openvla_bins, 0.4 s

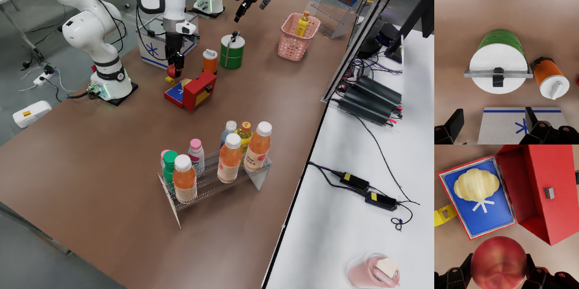R -196 -333 1084, -12 76 64, 55 59 -59, 65. L 114 -656 1226, -37 39 84, -43 73 -53, 80. Camera 877, 5 -59 -81

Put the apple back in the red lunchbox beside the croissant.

119 140 161 127 131 133 74 128 128 128 128 128 128 232
